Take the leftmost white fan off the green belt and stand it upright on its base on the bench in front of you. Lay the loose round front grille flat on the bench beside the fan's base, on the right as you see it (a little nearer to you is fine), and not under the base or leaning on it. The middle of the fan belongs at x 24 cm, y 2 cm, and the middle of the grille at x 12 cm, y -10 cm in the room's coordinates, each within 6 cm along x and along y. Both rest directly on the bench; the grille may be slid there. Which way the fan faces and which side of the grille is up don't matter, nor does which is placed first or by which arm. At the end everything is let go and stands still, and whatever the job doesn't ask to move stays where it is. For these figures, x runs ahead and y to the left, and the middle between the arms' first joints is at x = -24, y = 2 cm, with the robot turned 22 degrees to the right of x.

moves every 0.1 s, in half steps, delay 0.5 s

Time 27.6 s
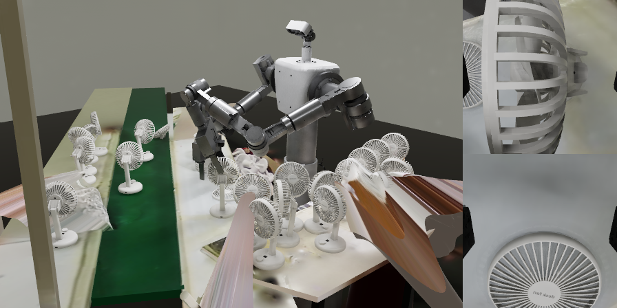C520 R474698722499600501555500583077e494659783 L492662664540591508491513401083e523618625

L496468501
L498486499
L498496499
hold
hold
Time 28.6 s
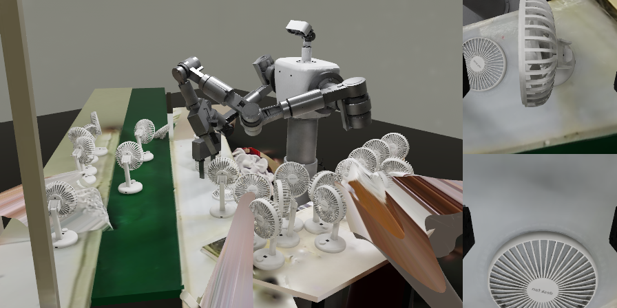C520 R474697722499600501555500583077e494659783 L486643662540591508491513401083e519600629

hold
hold
hold
hold
hold
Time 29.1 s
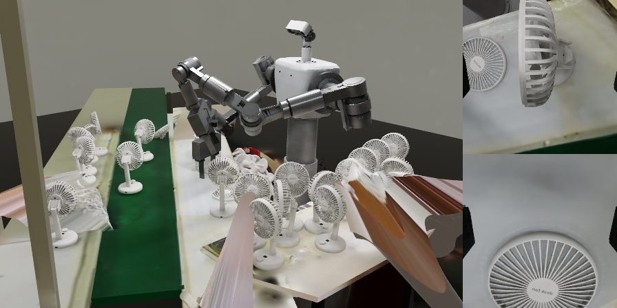C520 R473697722499600501555500583077e494659783 L486643662540591508491513401083e519600629

hold
hold
hold
hold
hold
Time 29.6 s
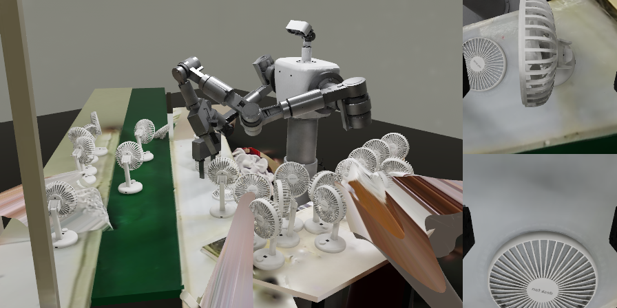C520 R474697722499600500555500583077e494659783 L486643662540591508491513401083e519600629

done
